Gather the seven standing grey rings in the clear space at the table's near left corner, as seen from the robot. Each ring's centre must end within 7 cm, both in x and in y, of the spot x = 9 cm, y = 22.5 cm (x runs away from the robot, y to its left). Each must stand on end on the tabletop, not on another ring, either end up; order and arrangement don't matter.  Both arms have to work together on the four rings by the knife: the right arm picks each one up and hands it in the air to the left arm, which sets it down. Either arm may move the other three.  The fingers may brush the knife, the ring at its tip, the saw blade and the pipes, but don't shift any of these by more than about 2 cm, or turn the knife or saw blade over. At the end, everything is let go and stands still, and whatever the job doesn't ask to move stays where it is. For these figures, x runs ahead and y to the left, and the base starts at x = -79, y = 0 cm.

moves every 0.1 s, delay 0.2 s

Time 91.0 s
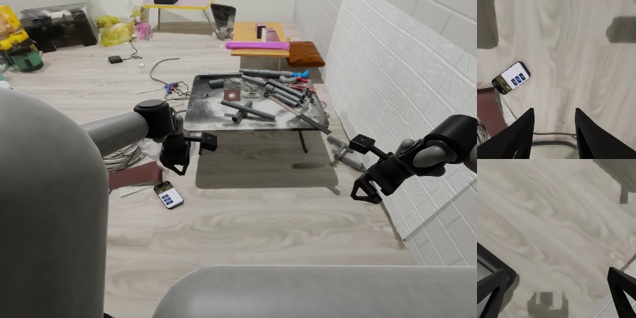C547 R581629341479595524576501565089e621564258 L459629358501600500509500400036e423550282

R503501501
R503501501
R503501501
R503501501
R502501500
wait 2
B505500500
B510500500
B514499500
B518499501
B519499500
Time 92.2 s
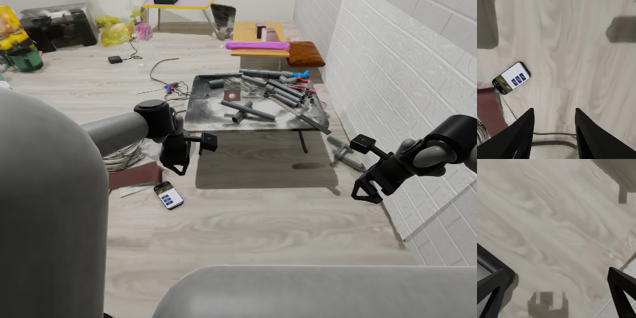C547 R581629342479595524576500565089e621564258 L459630359501600500509500400036e423550282

B519498500
B519498500
B519498500
B519498501
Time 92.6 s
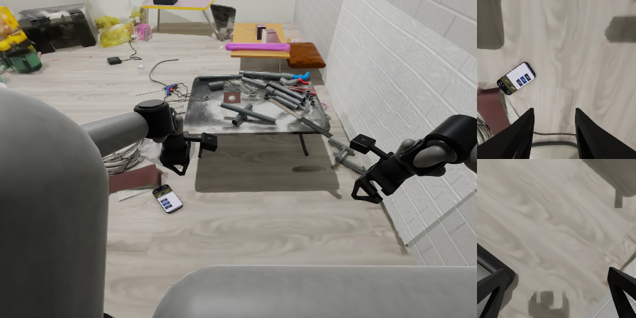C548 R580629342479595524576500565089e619564258 L458629359501600500509500400036e422550282

B519498501
B519497500
B519497500
B519497500
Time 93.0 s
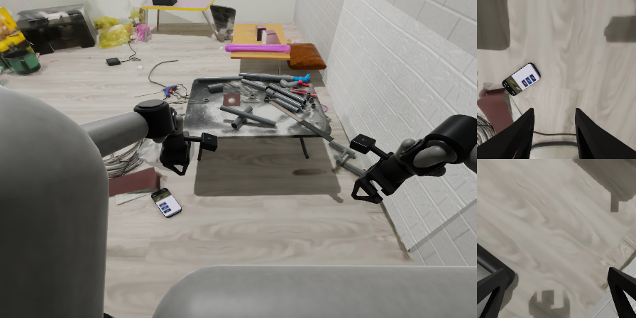C547 R575630339480595524577500564089e614565255 L453630357501600500508500400036e417551281

B520498500
B520498500
B520498500
B519498501
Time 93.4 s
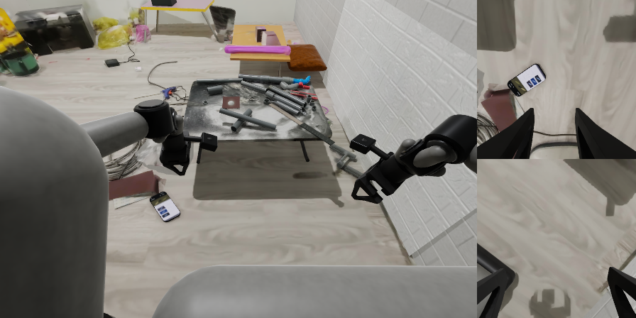C547 R580629345480595524577500564089e618564260 L458629362501600500508500400036e421550287

B519497501
B519497500
B519497500
B519498500
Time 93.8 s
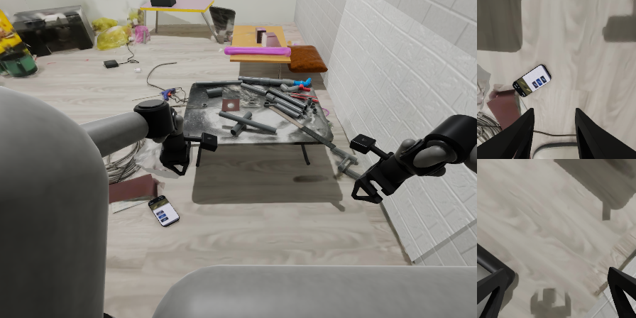C547 R581632347479595524577500564089e620567263 L459632364501600500508500400036e423553288

B519498500
B519498500
B519498500
B519497500
